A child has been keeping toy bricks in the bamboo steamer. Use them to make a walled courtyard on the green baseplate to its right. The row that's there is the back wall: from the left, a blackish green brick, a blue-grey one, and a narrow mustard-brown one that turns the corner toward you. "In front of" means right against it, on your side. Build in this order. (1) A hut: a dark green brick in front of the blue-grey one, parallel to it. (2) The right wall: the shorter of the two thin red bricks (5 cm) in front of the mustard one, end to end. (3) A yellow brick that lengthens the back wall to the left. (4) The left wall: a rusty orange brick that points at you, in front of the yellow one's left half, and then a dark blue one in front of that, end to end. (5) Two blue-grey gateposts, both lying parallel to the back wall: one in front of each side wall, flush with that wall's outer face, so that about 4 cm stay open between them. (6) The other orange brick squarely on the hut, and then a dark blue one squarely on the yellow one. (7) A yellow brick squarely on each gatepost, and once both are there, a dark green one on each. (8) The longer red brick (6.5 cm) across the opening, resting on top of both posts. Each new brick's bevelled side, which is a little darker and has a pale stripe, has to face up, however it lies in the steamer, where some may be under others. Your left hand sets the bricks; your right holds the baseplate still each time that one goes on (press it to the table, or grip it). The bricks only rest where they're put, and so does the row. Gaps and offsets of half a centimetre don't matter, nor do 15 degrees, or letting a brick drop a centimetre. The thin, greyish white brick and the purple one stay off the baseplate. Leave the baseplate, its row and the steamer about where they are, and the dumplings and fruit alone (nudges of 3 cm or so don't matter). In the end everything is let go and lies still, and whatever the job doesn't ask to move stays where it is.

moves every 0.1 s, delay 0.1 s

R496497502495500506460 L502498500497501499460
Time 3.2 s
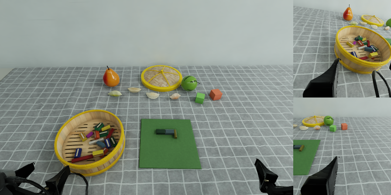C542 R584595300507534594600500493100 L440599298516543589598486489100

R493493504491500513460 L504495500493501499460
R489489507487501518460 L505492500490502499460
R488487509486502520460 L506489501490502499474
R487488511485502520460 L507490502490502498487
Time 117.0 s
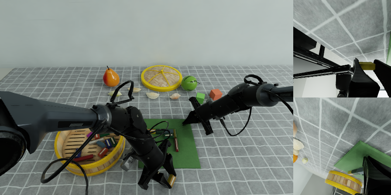C542 R538623350439579509530534411000 L518621298554578469551499586031

hold
hold
L500503500
L500506500499499501500
L500507500
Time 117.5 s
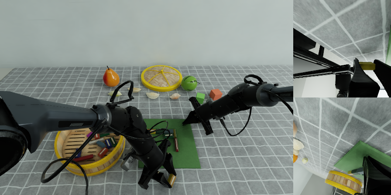C542 R538623350439579509530534411000 L518622298555578469551499586031

L500507500
L500507500
L500505499
L500503499
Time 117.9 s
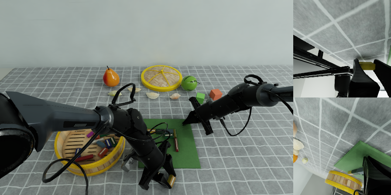C542 R538623350439579509530534411000 L518624299554578469550500586031

hold
hold
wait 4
L500501500500500500514
L499501500500500500511
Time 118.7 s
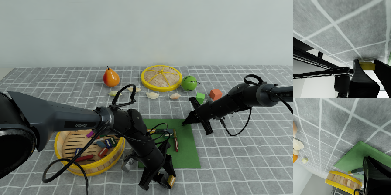C542 R538623350439579509530534411000 L518624299554578469550500587033

L499501500500500500506
L499500499
hold
hold
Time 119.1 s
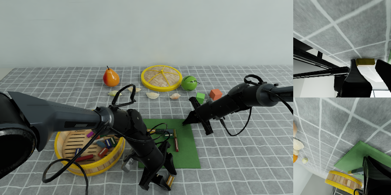C542 R538623350439579509530534411000 L518624299555578469550500587042

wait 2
L496490501502502500500
L492479503504504500500
L489470504509508499500
L489464504513512499500
L489463504516515498500
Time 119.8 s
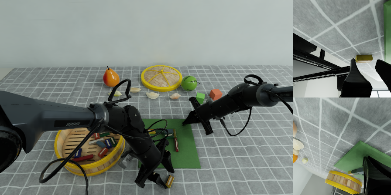C542 R538623350439579509530534411000 L515620299553580471554495584042

L488463505518517499500
L487463506519518498500
L486463508519518499500
L483466509518518499500
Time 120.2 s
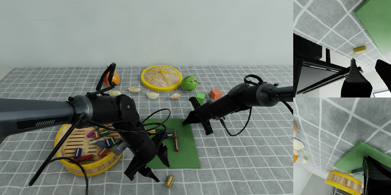C542 R538623350439579509530534411000 L510611301548584477568481571042

L481468510518518500500
L477473511518519501500
L474476512518519502500
L472480513517520503500
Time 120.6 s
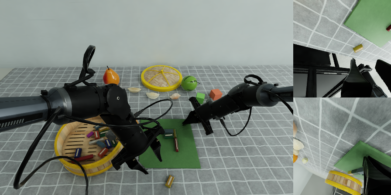C542 R538623350439579509530534411000 L504604303543589483581471551042

L471483512516520504500
L470486512515520504500
L469489512515520505500
L468492511515520506500
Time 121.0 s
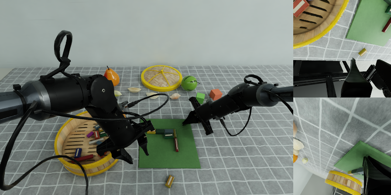C542 R538623350439579509530534411000 L494600307537592489590467527042

L468494510514520506500
L468495510513521507500
L468496511513521507500
L468497511512521508500
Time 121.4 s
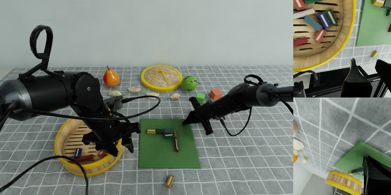C542 R538623350439579509530534411000 L484600311528596495596472502042

L468498511511521509500
L469501511509521509500
L469504511509521510500
L474508509508520509500
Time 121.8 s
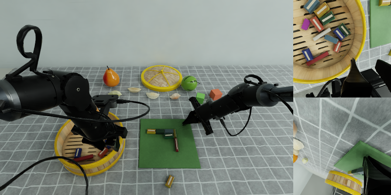C542 R538623350439579509530534411000 L474602314519598500596482477042

L479510507507518508500
L486509509507515506500
L493504509506510503500
L495504508505508502500
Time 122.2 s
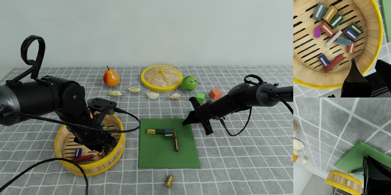C542 R538623350439579509530534411000 L468606315510599501590491458042

L496504507504506502500
L496506507503506503500
L496506507503506503500
L497506507503506503500
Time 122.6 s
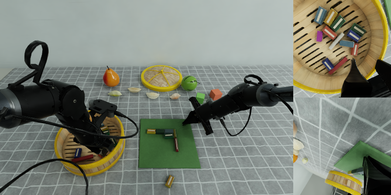C542 R538623350439579509530534411000 L466608315508600503587495451042

L497506506503506502500
L497505506503505502500
L499502506503503501500
L500500506
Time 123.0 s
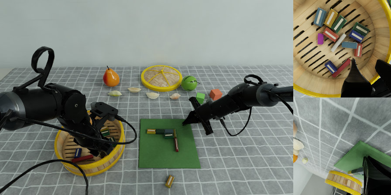C542 R538623350439579509530534411000 L465610316506600504584498446042

L501499505
L501498505
L501498504
L501498504
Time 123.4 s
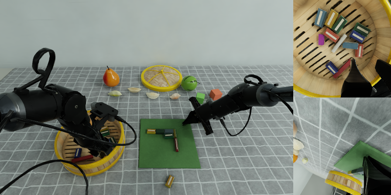C542 R538623350439579509530534411000 L465611316505600505584498445042

L501498504
L501498504
L501498503
L501498503
L501498502
L501498502
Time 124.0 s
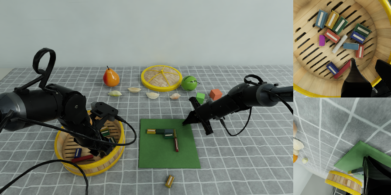C542 R538623350439579509530534411000 L465611317505600506583499445042

hold
hold
hold
hold
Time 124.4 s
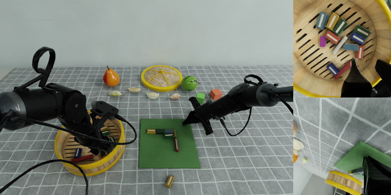C542 R538623350439579509530534411000 L465610317505600506583499445042

hold
L500508501499501501495
L500515501499501501495
L500516501499501501490
L500515500500500501490
L499515497499500501491
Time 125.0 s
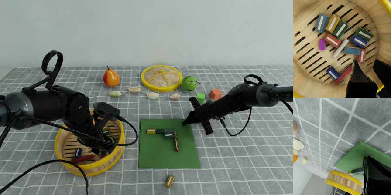C542 R538623350439579509530534411000 L465613319505600506583499445032

L498515497499500501495
L498514496
L498513496
L498513496
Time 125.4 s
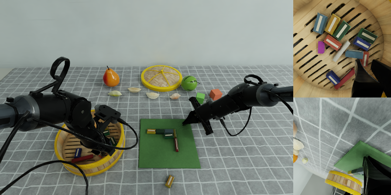C542 R538623350439579509530534411000 L465617319505600507583500444025

L498513496
L498510495
L498507495
L498505495
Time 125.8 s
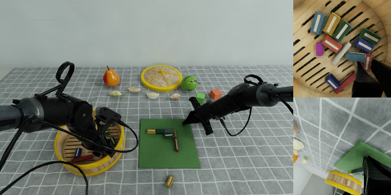C542 R538623350439579509530534411000 L465619319505600507583500444025

L498505495
L498505495
L498504495
L498503496
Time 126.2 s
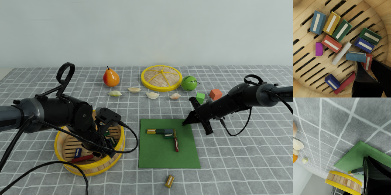C542 R538623350439579509530534411000 L465620319505600507583500444025

L499502497
L499501498
hold
hold
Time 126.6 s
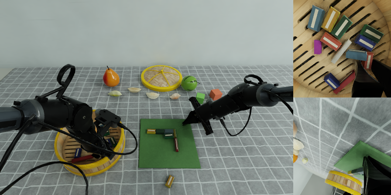C542 R538623350439579509530534411000 L465620318504600506583500444025

hold
L500500500500500500495
L500500500500500500495
L500500500500500500490
L500500500500500500490
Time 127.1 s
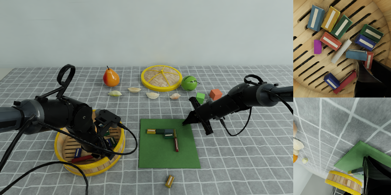C542 R538623350439579509530534411000 L465620318504600506583500444019

L500500500500500500492
L500500500500500500493
L500500500500500500495
L500500500500500500495
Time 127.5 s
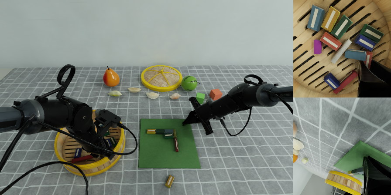C542 R538623350439579509530534411000 L465620318504600506583500444015

L500500500500500500505
hold
hold
hold
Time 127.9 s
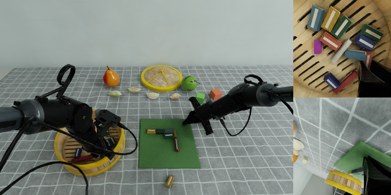C542 R538623350439579509530534411000 L465620318504600506583500445015

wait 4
L502499499
L504498498
L504485499500499500500
L504472500500497500500
L513457506500491499500
L523448512500486499500
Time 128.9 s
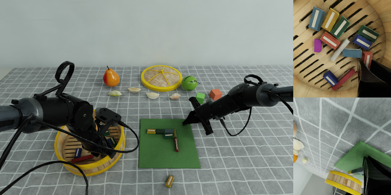C542 R538623350439579509530534411000 L466617318504600505585500447015

L533459515500484499500
L538473515500484500500
L539487514499485501500
L539495514499486501500
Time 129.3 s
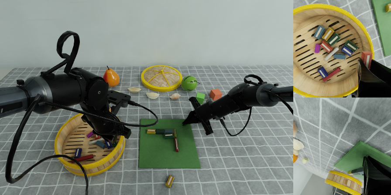C542 R538623350439579509530534411000 L475605323504600507591499460015

L539498515499486501500
L539500516499486501500
L538508515499486500500
L533513512500487500500
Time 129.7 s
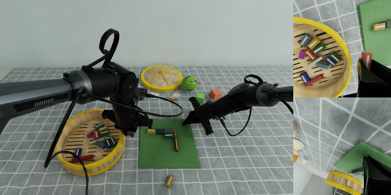C542 R538623350439579509530534411000 L490606329502600507597499476015

L528516510500488501500
L523512509500491501500
L518510508501493500500
L513509505501494500500
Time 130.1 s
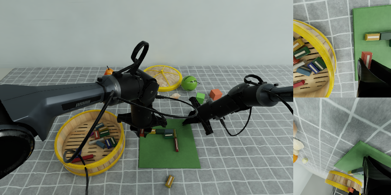C542 R538623350439579509530534411000 L498612332500600506599501489015

L510508504501495499500
L510506505501496499500
L510504506501497499500
L510503505502497499500
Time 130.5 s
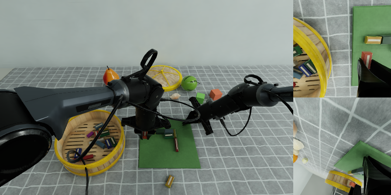C542 R538623350439579509530534411000 L500616333499600505600501495015

L509503505502498499500
L509503504502498499500
L508502504
L507499504
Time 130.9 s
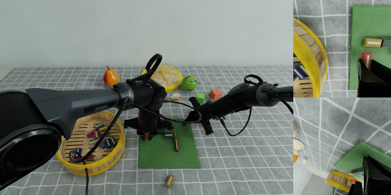C542 R538623350439579509530534411000 L502619333498600506600502498015

L506497504
L505495504
L505495503
L504496503
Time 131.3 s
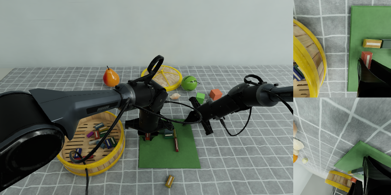C542 R538623350439579509530534411000 L502620333498600506600502498015

L504496503
L503496502
L502497501
hold
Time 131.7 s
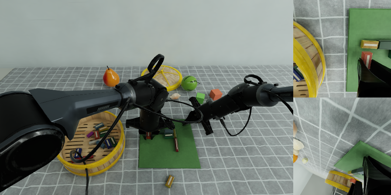C542 R538623350439579509530534411000 L503619334499600507600501498015

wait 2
L501503500502499499500
L502507499503499499500
L502509499504499500500
L500509497503499500500
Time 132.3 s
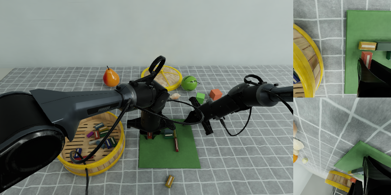C542 R538623350439579509530534411000 L504619334500600510600500499015

L499509498
L498510499
L497509500
L497508499
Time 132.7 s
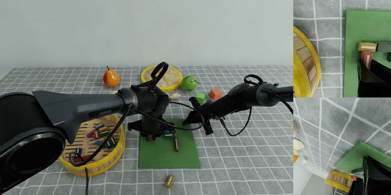C542 R538623350439579509530534411000 L505621335501599512600499499015

L496507498
L495506497
L495506497
L495506497
L495506497
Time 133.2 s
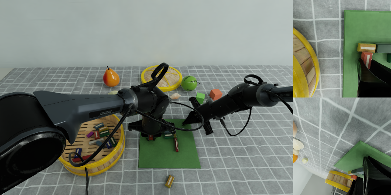C542 R538623350439579509530534411000 L505622335501599513600499499015

L496506497
L496505497
L496505498
R501502499 L496505498
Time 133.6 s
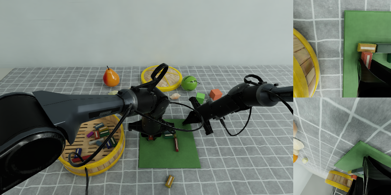C542 R538623350439579509530534411000 L505622335502599513600498499015

R501502499 L496499495496500502500
L496493493493500502500
R500502499 L496497493493500502500
L498501495495500501500
L501503500
R501502499 L502501503
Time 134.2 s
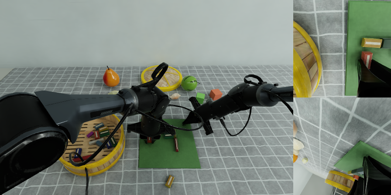C542 R538623350439579509530534411000 L504623332499600508600501499015

L502500504
R501502499 L502499506
L503498506
L503498506
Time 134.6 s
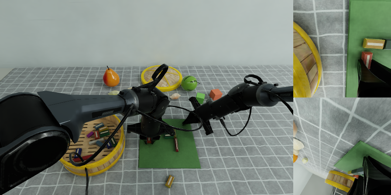C542 R538623350439579509530534411000 L504624333498600507600502499015

L503498506
L503498505
L503498505
L503498505
L503498504
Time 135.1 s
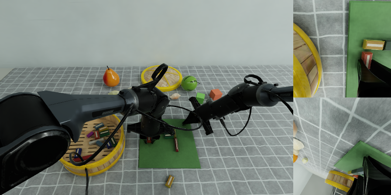C542 R538623350439579509530534411000 L504624333499600507600501499015

L502498502
L502498501
L502498500
L501498500
R500502499
hold
L501499500500500500514
